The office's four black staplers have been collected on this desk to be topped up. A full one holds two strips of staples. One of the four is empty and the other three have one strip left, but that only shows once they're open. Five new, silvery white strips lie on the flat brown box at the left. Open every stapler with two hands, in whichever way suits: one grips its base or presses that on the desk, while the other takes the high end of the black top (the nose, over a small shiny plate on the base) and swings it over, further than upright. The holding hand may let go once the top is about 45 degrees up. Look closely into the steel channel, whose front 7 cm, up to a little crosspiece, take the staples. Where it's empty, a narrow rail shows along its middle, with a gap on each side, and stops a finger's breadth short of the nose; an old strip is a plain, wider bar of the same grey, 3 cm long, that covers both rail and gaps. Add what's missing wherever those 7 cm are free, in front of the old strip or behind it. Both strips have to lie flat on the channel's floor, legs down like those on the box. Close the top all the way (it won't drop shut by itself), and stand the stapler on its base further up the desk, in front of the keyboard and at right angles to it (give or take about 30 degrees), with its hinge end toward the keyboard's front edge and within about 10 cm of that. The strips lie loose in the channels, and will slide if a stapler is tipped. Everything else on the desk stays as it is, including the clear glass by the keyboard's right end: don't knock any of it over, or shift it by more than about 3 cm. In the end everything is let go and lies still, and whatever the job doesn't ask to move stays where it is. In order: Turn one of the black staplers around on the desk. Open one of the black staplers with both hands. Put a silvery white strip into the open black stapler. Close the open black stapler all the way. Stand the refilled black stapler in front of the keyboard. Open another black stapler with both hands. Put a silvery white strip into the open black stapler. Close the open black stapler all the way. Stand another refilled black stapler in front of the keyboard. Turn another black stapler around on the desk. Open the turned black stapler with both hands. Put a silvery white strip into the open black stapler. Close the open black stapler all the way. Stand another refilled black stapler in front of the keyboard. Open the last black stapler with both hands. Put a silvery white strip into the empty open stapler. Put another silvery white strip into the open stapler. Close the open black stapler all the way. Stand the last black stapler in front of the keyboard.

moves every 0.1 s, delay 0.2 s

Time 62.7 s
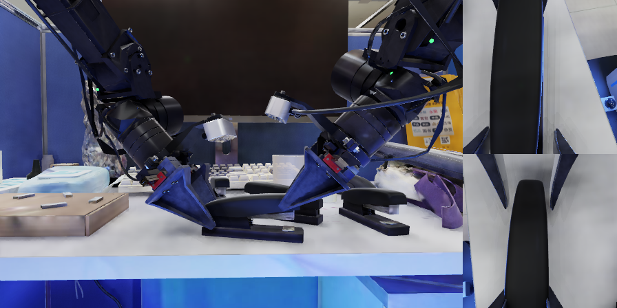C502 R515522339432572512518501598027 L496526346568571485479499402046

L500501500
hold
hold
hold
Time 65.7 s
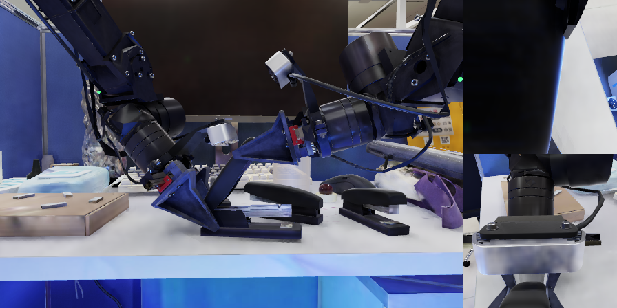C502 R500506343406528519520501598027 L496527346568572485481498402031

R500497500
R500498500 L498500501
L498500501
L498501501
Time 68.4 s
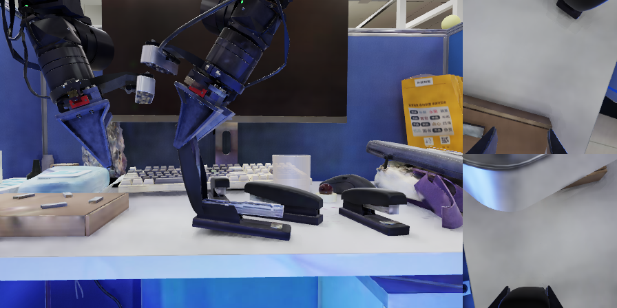C502 R482504348454589509519500598027 L452509353530595506540493409035

R504509495495501488490 L464513502496479516495
R507507495496501492490 L475518501497486511500
R506504496497501495524 L487515500498493506500
R505504497498501497524 L495508501499497502500
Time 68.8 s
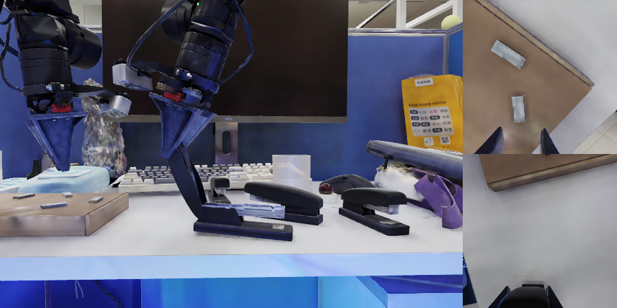C502 R481506348468595505518501598027 L438512353508600506564500423028

R505505496498501497515 L498504501
R504505496498501497500 L499504500
R503502497 L499504500
R502502498 L499504500
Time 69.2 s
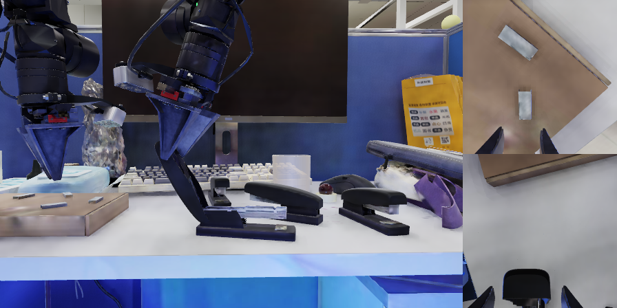C502 R482507347470595504519502598049 L437513353506600506566501424028

R501502499 L499503500
R512492497500500500500
R522482495500500501500
R539470493501500504505
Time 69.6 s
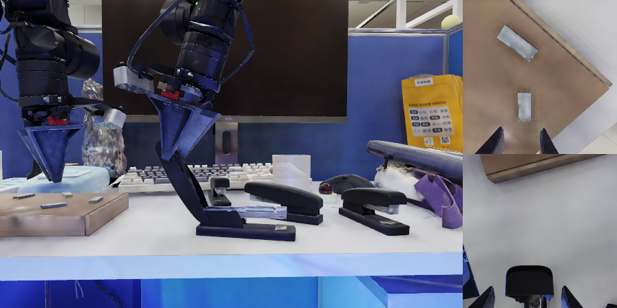C502 R483507346472596503519503598049 L437514353506600506566500425028

R551464491502499506505
R545472492502499506505
R533481494502498505500
R514492495500497503500
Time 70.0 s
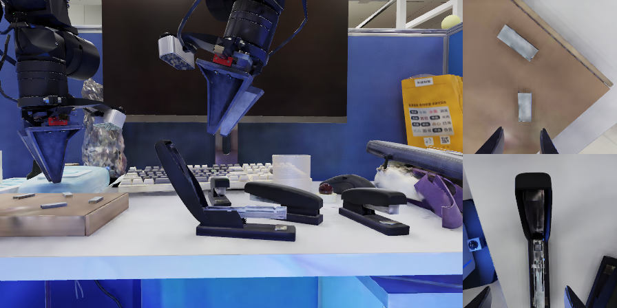C502 R501496343468595504522503598054 L437514353506600506566500425028

R503496498500498502500
R498498498
R498498498
R498498498
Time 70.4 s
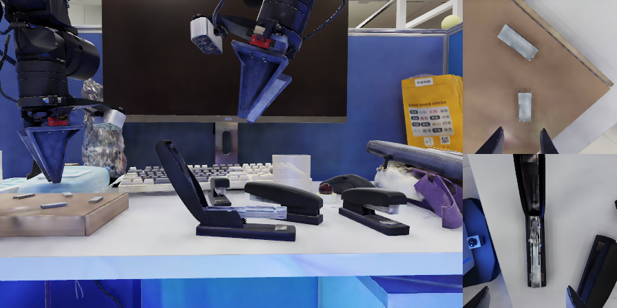C502 R505494342467594504521503598055 L437514353506600506566500425028

R498498498
R499498499
hold
hold
hold
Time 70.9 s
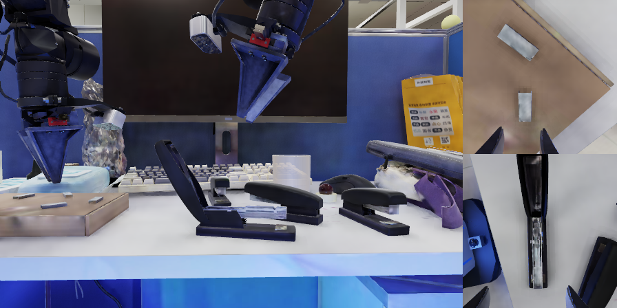C502 R505494342466594504520503598055 L437514353506600506566500425028

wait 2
L500506501500500500494
L501511501501500500494
L501512501
L500509502
L500508503
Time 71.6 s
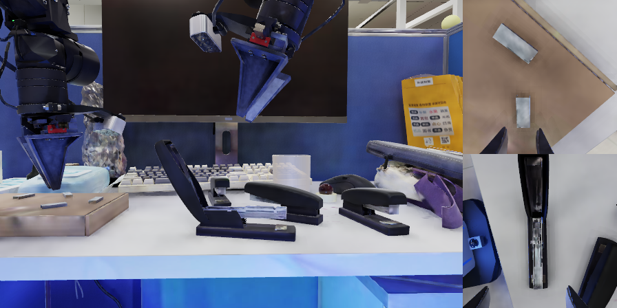C502 R505494342465594504520503598055 L437517353506600506566500425022

L500507502501499499500
L500507502
L501507501
L502505501
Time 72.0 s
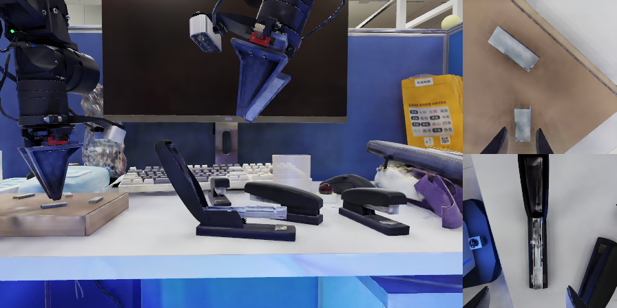C502 R505494342465594504520503598055 L437520354506600506566501425022

L501502501
hold
hold
hold
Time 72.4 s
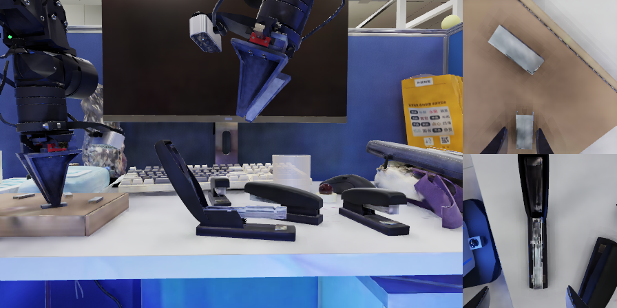C502 R505494342465594504520503598055 L436522354506600507567501426022

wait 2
R510502498501500502500 L501500500500501500478
R521505496501500503500 L501500500500501500478
R534508496502499505500 L500500500500500500492
R542510496502499506500 L500499500500500500492
R545511495502499507500 L500492500500500500492
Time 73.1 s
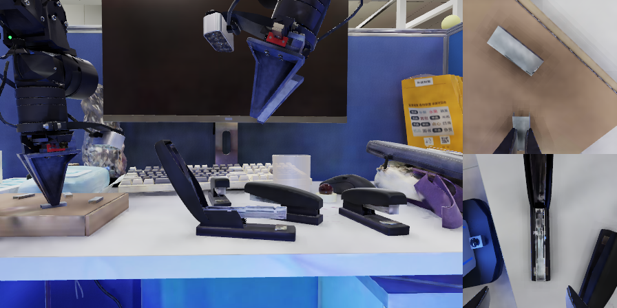C502 R512496339462593504519504598055 L437522354506600507567501426009

R544511495503498508500 L501486500
R544511494503497508500 L508476494500503500492
R544511493503497507500 L516469489500506500492
R545511492502497507500 L536470478501515501492
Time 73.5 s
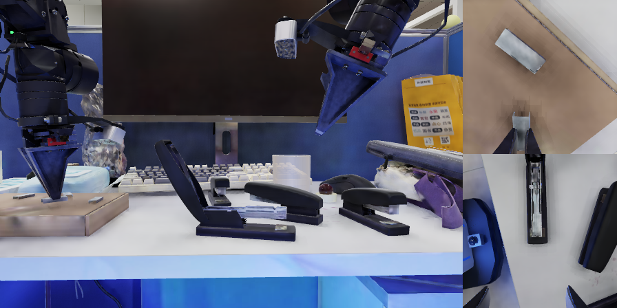C502 R531499337454589506520504598055 L437518354506600506566501425009

R545511492502497507500 L550476468502523501492
R535510493501497506500 L559483464502527502492
R525508493501497505500 L558488466502527502492
R511505494500498503500 L559493472502526503492
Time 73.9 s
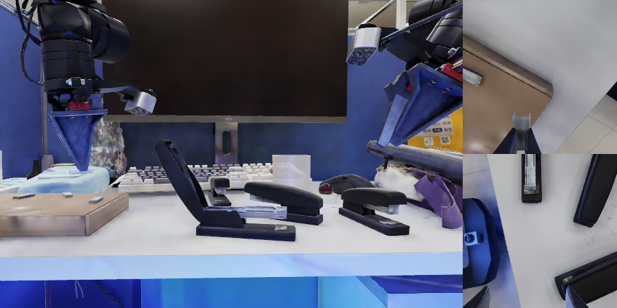C502 R549503335447584508519503598055 L456508344508599508545503411009

R503503496 L561494476502526503492
R498502497 L564498488503526502492
R498502497 L564503496503526502492
R498502498 L554516516503525503492
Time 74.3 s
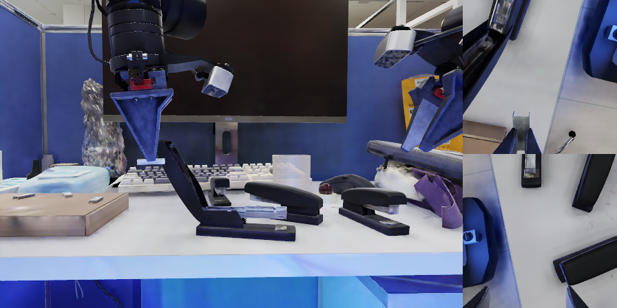C502 R552504334445583508517502598055 L482505336510599507511506401009

R499502498 L546526530503525503492
R499502498 L526527533502516503492
R499502498 L513522528501507502492
L504509516
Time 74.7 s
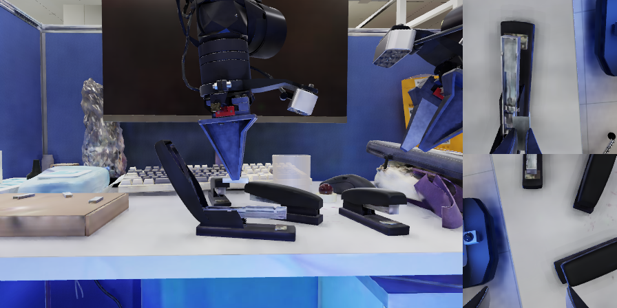C502 R552504334445583508517502598055 L502514344510599507482508402009

L499502505
L499498499
L499498499
L499498499
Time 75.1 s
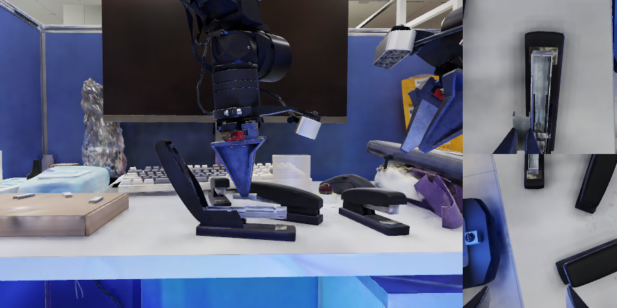C502 R551504333445583507517503598055 L503517349510599507481508402009

L499498500
hold
hold
hold
hold
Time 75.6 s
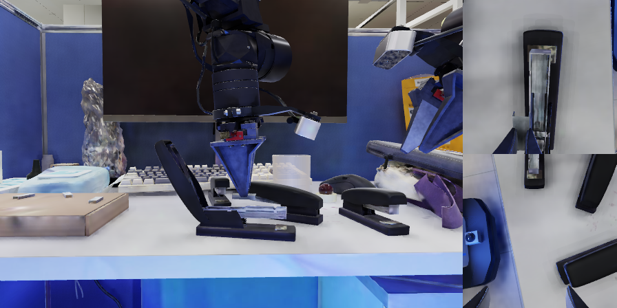C502 R551504333445583507517503598055 L503517348509599507481508402009

hold
L501503497
L502506494500501499492
L503508494
L502505497
L502504499
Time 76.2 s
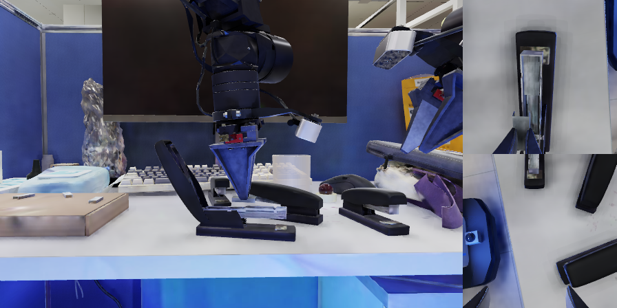C502 R551504333445583507517503598055 L503519347509599507479508402010

L501505499
L501505498
L501503497
L501502497
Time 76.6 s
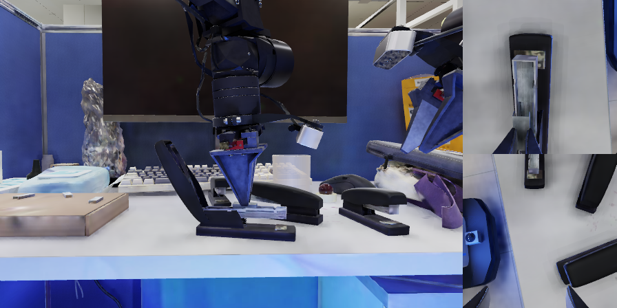C502 R551504333445583507517503598055 L503520346509599507479509403010

L500503496
L500503496
L500502496
L500502497
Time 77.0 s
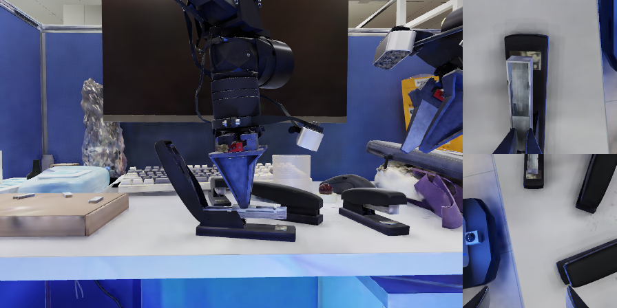C502 R551504333445583507517503598055 L503520345510599507479509403010

L500502498
L501502499
hold
L500502499
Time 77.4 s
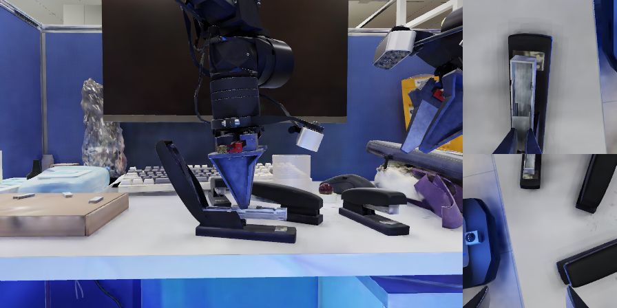C502 R551504333445583507517503598055 L503520345510599507479509403010

L501502499
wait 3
L500501498
L500501497
L500501497
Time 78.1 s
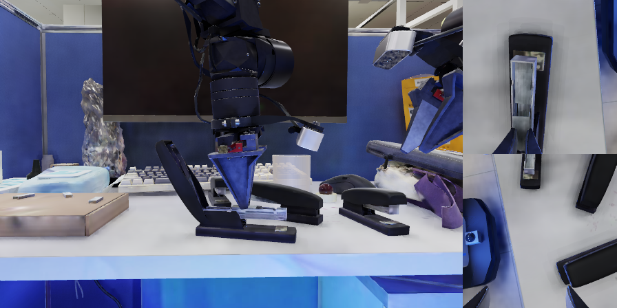C502 R551504333445583507517503598055 L503520345510599508479509403010

L500501497
L500501497
L500501497
L500501497
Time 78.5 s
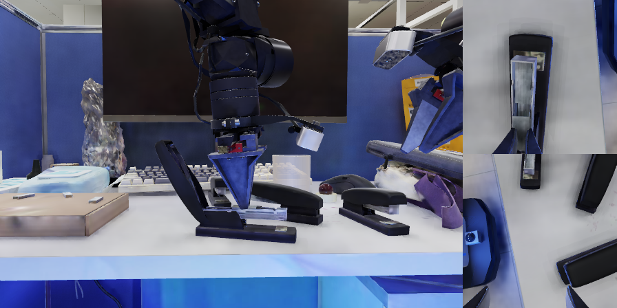C502 R551504333445583507517503598055 L503520344510599508480510403010

L500501498
L500501498
L499501498
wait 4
L500500501
L500500502
L500500502500501500514
L500500504501501499511
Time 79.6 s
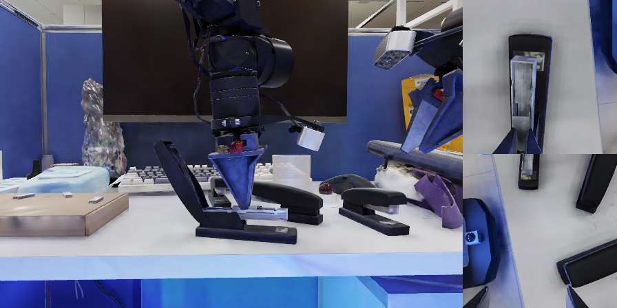C502 R551504333445583507517503598055 L503520344510599506479508402010

L500500504501500499507
L500499506
L500499507
L500499506
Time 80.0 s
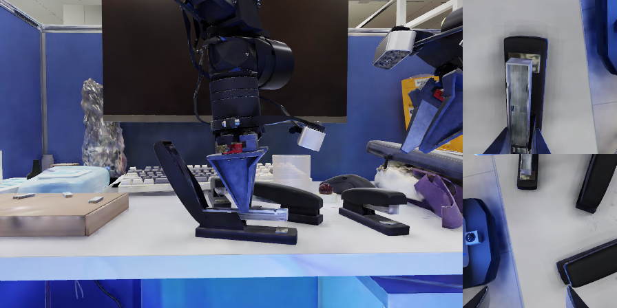C502 R551504333445583507517503598055 L503521343511599505479507402019

L500491506
L499483504
L492476489
L484473475
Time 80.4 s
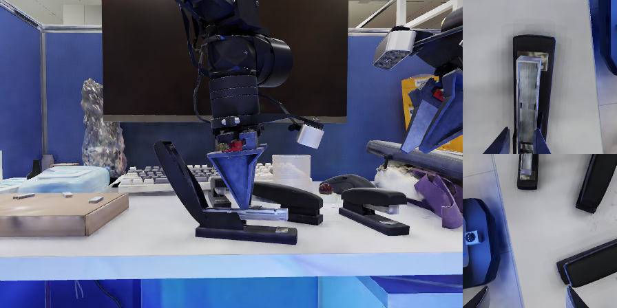C502 R551504333445583507517503598055 L503518345512599507480509403019

L469468471499499495500
L458468473498496488500
R487497503500500499500 L447478489497494482500
R473494505499500497500 L444489502497494479500
